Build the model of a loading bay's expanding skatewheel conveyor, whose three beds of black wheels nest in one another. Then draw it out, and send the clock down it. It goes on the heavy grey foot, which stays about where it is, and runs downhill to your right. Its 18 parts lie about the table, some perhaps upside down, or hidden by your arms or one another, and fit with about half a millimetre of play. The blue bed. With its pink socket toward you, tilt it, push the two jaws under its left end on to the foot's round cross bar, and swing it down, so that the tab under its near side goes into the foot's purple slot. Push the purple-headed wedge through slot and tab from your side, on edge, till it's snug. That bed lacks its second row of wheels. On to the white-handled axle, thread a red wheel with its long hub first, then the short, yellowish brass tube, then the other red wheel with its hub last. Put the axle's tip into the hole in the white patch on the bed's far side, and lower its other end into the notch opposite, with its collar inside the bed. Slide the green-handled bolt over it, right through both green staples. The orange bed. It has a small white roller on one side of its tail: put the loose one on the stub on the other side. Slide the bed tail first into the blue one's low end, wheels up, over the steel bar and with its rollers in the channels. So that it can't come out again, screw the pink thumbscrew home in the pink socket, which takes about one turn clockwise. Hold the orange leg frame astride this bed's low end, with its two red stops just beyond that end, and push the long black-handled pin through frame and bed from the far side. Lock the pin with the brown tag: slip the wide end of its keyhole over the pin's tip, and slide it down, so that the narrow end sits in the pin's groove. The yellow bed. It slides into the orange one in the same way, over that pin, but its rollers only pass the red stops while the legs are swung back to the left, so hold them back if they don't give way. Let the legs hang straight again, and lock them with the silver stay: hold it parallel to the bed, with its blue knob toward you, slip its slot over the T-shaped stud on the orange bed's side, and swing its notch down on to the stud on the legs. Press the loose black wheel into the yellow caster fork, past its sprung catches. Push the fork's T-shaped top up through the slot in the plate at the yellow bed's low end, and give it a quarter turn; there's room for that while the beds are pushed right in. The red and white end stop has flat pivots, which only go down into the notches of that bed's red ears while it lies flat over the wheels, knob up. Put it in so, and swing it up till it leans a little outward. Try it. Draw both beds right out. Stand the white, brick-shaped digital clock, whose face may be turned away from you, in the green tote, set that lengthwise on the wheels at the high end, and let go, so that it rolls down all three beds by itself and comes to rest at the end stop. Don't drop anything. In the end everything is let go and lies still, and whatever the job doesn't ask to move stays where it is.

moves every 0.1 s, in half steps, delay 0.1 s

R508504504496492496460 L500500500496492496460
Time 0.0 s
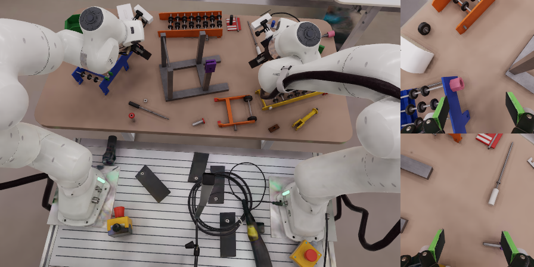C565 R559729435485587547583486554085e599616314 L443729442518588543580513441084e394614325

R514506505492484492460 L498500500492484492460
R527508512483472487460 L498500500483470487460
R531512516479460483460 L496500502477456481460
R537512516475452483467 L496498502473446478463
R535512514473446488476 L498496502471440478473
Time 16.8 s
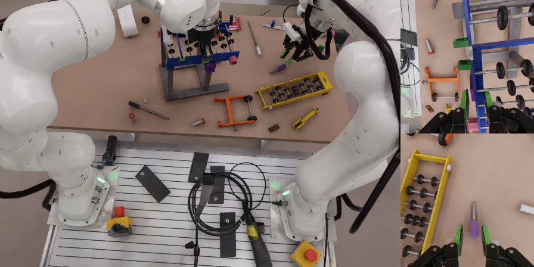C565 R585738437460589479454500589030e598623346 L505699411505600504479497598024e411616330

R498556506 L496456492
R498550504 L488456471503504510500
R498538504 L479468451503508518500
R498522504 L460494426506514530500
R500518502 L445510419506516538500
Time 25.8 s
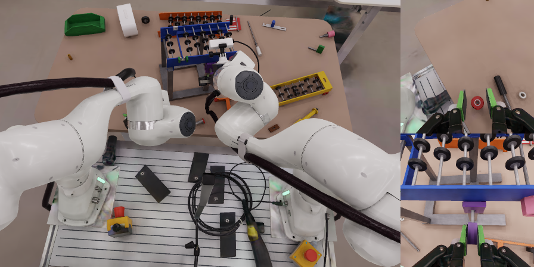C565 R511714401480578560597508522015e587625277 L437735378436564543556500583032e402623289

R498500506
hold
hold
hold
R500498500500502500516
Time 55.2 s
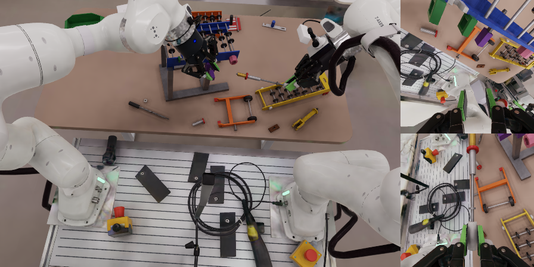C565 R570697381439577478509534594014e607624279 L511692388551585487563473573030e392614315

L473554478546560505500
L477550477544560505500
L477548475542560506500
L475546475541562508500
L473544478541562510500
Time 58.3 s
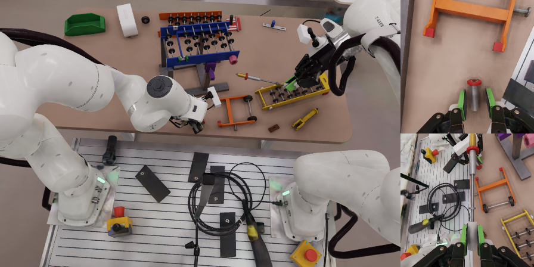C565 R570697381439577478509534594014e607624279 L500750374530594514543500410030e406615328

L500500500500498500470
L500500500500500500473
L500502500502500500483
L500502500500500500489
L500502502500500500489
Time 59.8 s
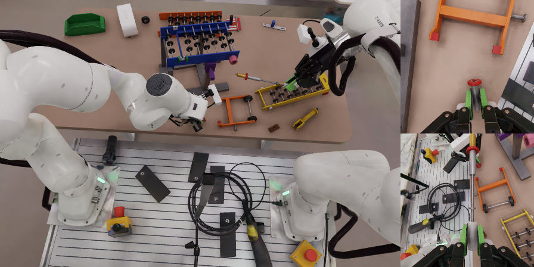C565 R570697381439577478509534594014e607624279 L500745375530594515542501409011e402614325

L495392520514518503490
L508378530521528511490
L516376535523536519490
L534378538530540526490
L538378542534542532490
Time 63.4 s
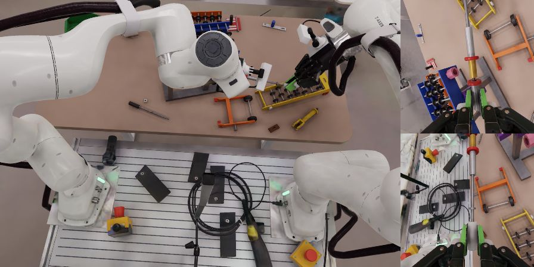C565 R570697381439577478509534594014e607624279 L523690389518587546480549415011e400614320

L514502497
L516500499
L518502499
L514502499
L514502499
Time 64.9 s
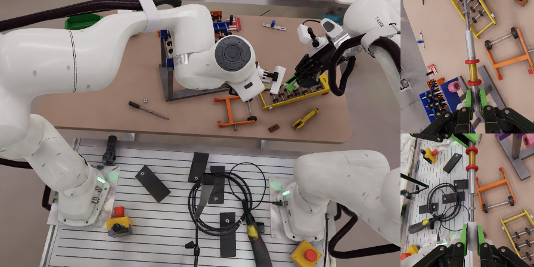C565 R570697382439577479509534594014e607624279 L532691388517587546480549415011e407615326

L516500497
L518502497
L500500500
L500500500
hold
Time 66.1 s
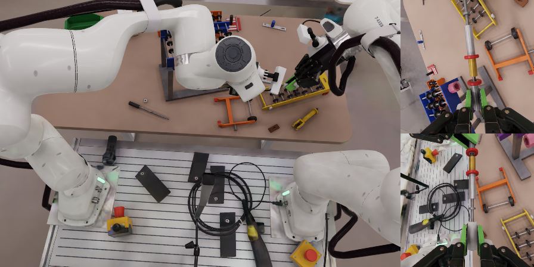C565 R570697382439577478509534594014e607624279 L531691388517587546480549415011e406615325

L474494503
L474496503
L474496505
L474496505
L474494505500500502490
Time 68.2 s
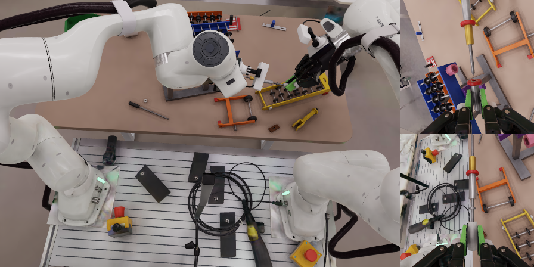C565 R570697381439577478509534594014e607624279 L520690389517587546480549415011e398614319

L512500501
L514500499
L512502499
L512502499
L514500499
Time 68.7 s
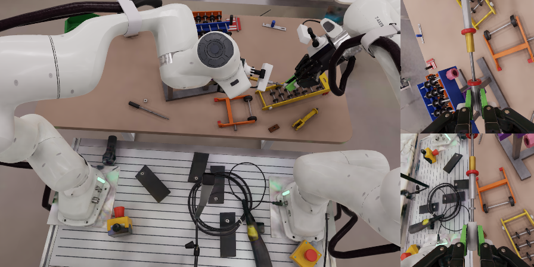C565 R570697381439576478509534594014e607624279 L523690389517587546480549415011e400614321

L516500499
L516500499
L512500499
L512500499
L512500499
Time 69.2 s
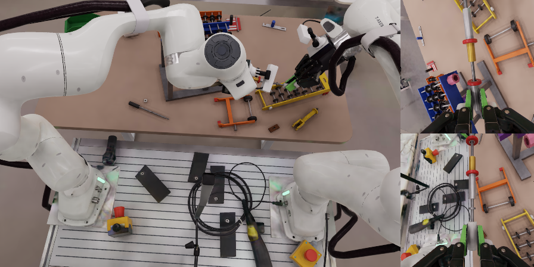C565 R570697381439576478509534594014e607624279 L527691389517587546480549415011e403614323

L512500499
L512500499
L514500499
L514500499
L514500499
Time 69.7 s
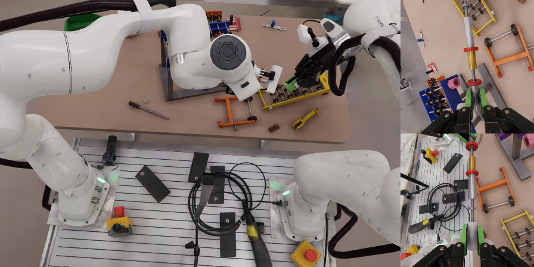C565 R570697381439577478509534594014e607624279 L530691388517587546480549415011e405615324

L512500499
L512500499
L514502499
L514502499
L512500499
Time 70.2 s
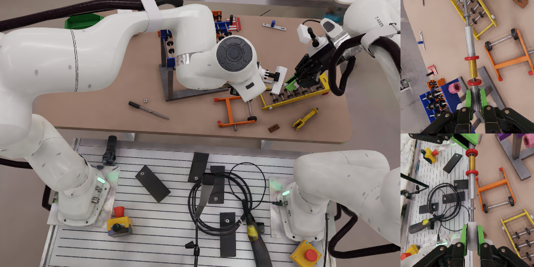C565 R570697382439577479509534594014e607624279 L533692388517587546480549415011e408615327

L512500497
L514500497
L514500497
L514500499
L512500499
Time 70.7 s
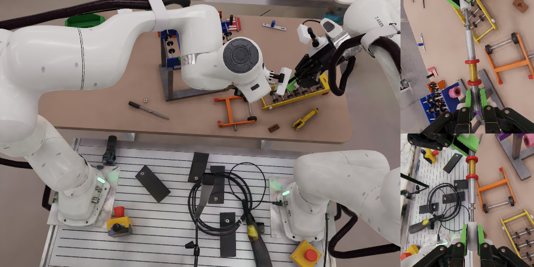C565 R570697381439577478509534594014e607624279 L536692387517587546480549415011e410615328

L508500500
L504498500
hold
hold
hold
L500498500500500500520
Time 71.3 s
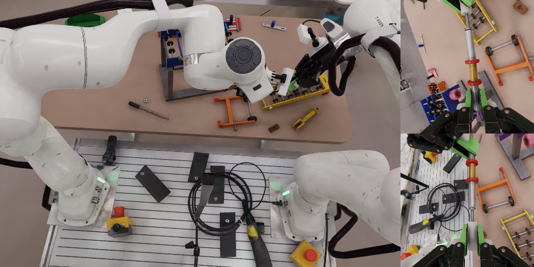C565 R570697382439577478509534594014e607624279 L537692387517587546480549415011e411616329

L500498500500500500520
L500498500500500500519
L500500500500500500510
L498494496
L496488492
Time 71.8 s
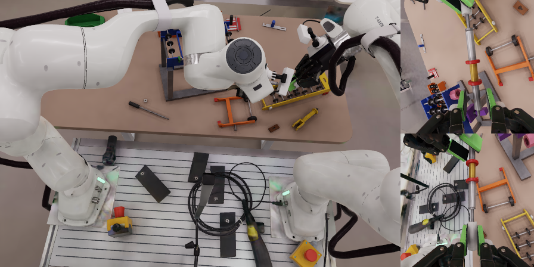C565 R570697381439577478509534594014e607624279 L537692387517587546480549415030e410616328

R496500500498502500490 L481476483496502502500
R492498502 L467470478492506504500
R465492510490512501490 L437478476484510509500
R441484517484522501490 L412490475479514511500
R409476525480532499490 L389512480469522514500
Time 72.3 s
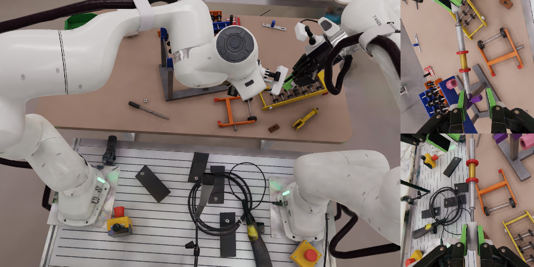C565 R566696383438575479515539591014e606624279 L528686382515591539473542413030e403615323

R392470530476540497490 L377524485465526516500
R377464529476546497490 L374542495465528512500
R376464531476548497490 L380544497466530508500
R377466527478552499490 L378548499466532500500
R375468523480554499490 L378544501466530494500
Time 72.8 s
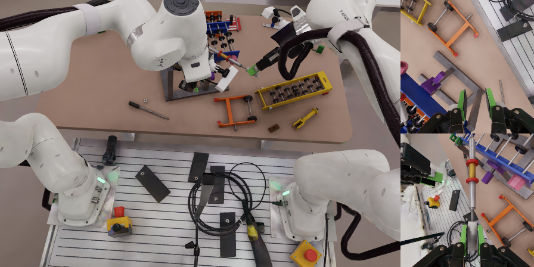C565 R537688390433573488549556567014e602623281 L496694380510599507448511415030e386615316

R373474519484556499490 L382548505465528484500
R373476513488556499490e485506487 L386554507467528478500
R378484509490552501490e485504491 L397564518468526474500
R384490505490548501490 L403572524470524472500
R408504505492538500490 L422580535472520474500
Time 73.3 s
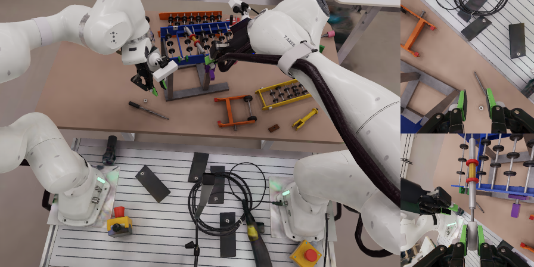C565 R501682394434573514574563523014e597624278 L463711384525592470427497432030e374617318

R424508506496530500490 L434586542473516476500
R456516507498518502490 L454582545477512479500
R472522506498510502490 L466574544481510483500
R488524509 L480554533487506487500
R495522510 L486544527491504490500
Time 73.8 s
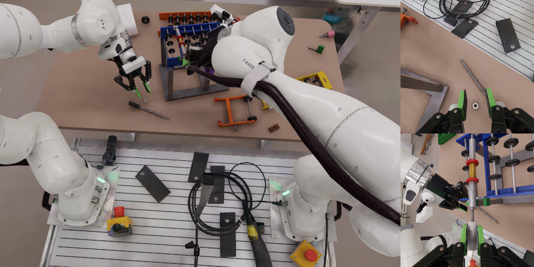C565 R490686394436574522577564509014e592623280 L450730393535580451420498440030e381615332

R496514506 L493528516496502492500
R498510506 L497518510496502494500
R498504502 L500506506
hold
hold
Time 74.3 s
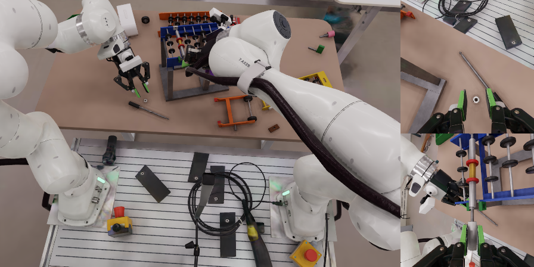C565 R489690395436574522577564509014e591622282 L449736397537577448419499442030e390615340

hold
hold
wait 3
R498502504
R496504506
R494504504
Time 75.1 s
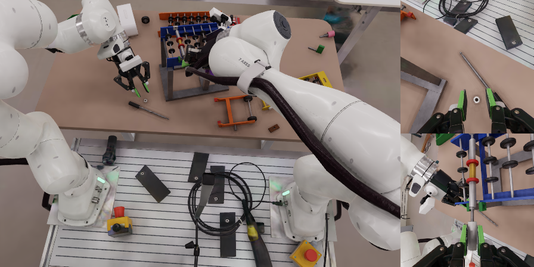C565 R489690396436574523577564509014e591622283 L449736397537576447419500442030e390615340

R496502502
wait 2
R498500504
R498500506
R497500510
R495502514
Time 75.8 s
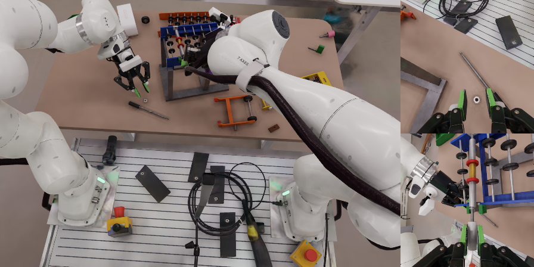C565 R489690397436573523576564509014e590622284 L449736397537576447419500442030e390615340

R495502512
R497502510
R498500504
hold
hold
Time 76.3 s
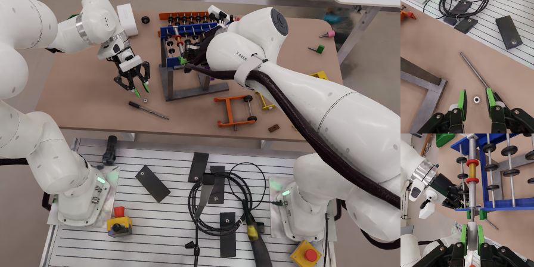C565 R488690399436573523576564509014e589621286 L449736397537576448419500442030e390615340

hold
R498502504502502500490
R498506506
R498510504506502502490
R500512500508500502490
R500514496508500502490
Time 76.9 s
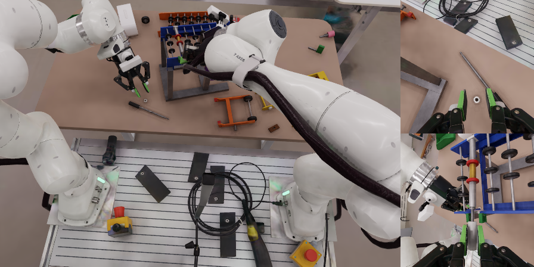C565 R488691400436573525576564510014e589621287 L449736397537576448419500442030e390615340

R500512496508500502490
R500512498508500504490
R500512498508502504490
R500512498506502502490
R500510498506500502490
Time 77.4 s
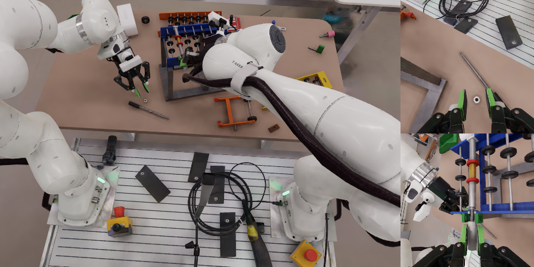C565 R488694400435570531576564514014e590621287 L449736397537576448419500442030e390615340

R500508500
R500508500504500502490
R500504498
R500504498
hold
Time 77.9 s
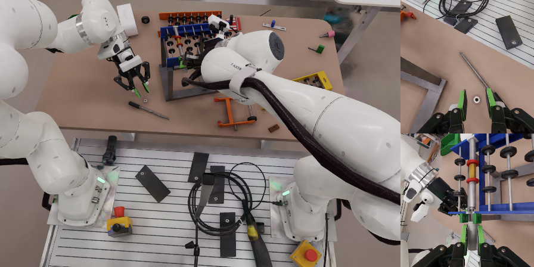C565 R487696400435568534575564517014e590621287 L449736397537576448419500442030e390615340

hold
hold
R502500498500500500514
R502500498500500500514
R502500498500500500514
R502500498500500500507
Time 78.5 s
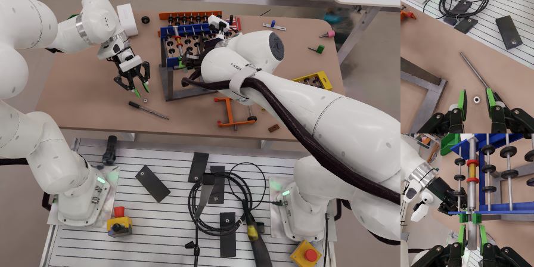C565 R487696400435568534575564517025e590621287 L449736397537576448419500442030e390615340

R508494496
R512490493
R527480490
R541474488496500498500
R570474498490502497500
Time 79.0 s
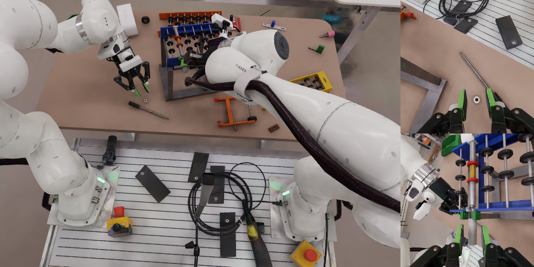C565 R491693399435568534575564517028e591622283 L449736397537576448419500442030e390615340

R589480507484504493500
R612494526477506489500
R620500535473506488500
R623512543473506486514
R619518547473506486514
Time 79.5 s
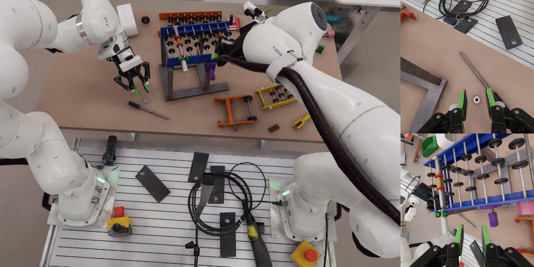C565 R520691405442578523581559500030e593624280 L449736397537576448419500442030e390615340

R613528550471506486512e498470570
R613530552471506486500e503470584
R611534554471506486500
R611536556471506484500
R609540556471506484500
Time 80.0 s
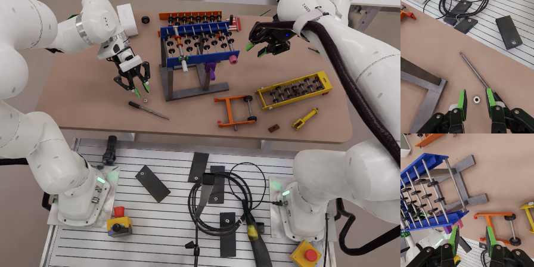C565 R551700419454589504587546481042e593618300 L449736397537576448419500442030e390615340

R609542558473506486500
R607542558473506486500
R609540558473508486500
R608538560473508484500
R607540558473508486500
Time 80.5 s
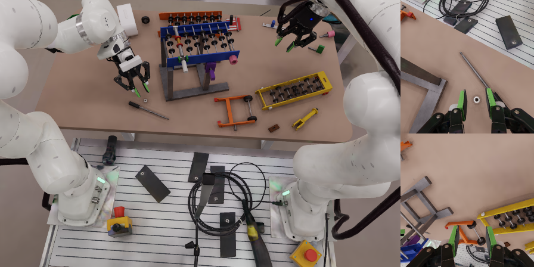C565 R577711433464592487589530467042e598617326 L449736397537576448419500442030e390615340

R607540558473508486500
R609540558473508486500
R609538558473508486500
R607538558475508487500
R601538552477508489500
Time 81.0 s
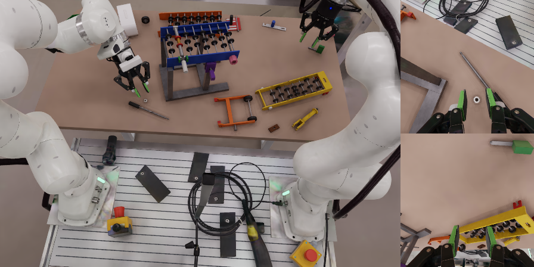C565 R605723448474591468589510455042e609628355 L449736397537576448419500442030e390615340

R595538547479508491500
R574528536484506493500
R560522531488504495500
R537510518492504494500
R523506511496502496500
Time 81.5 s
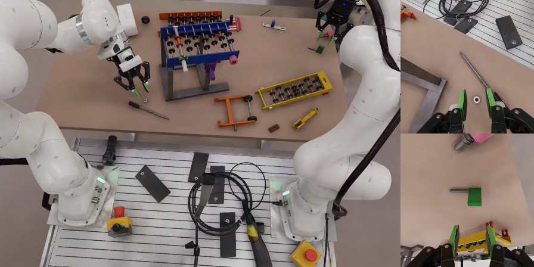C565 R626733458477587456586497449042e617646374 L449736397537576448419500442030e390615340

R510500501
R506498498
R504498498
R504498498
R504498498
R504498498
R504498498
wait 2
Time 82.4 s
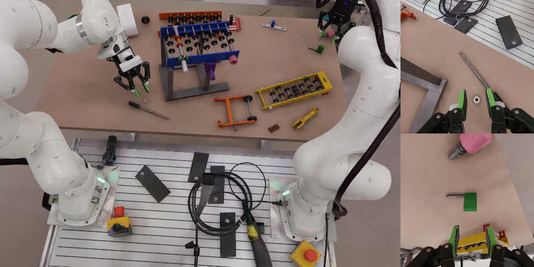C565 R627733458478586455586496449042e618649376 L449736397537576448419500442030e390615340

hold
R500510500
R500522502
R498542504
R498554506
R498548504
R500536502
R500522500
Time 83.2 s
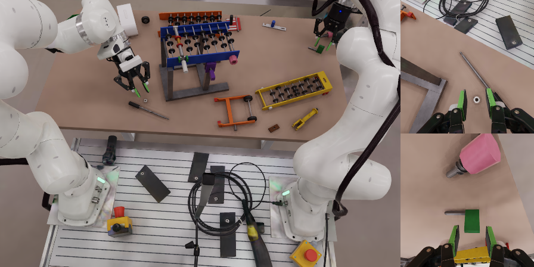C565 R626744459478586455586496449042e618652378 L449736397537576448419500442030e390615340

R500516500
R500510502
R502504502
R502500502500500500460
R500500502500500500460
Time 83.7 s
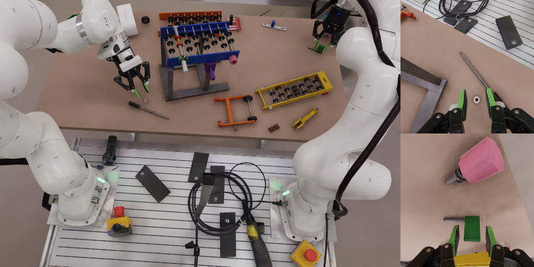C565 R627746459478586455586496449041e618652379 L449736397537576448419500442030e390615340

R500502500500500500461
R500502500500500500470
R500502500500500500476
R500502500500500500476
R500502500500500500476
hold
R500494500
R500486500
R490466495502492502490
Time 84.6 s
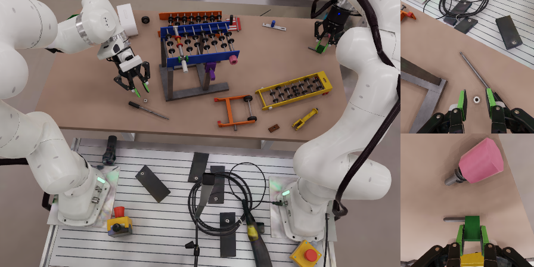C565 R627746459478586455586496449024e618651378 L449736397537576448419500442030e390615340

R477450489504486502490
R451440477512468503490
R430442468518454505490
R411442453522442505490
R405440447522434507490
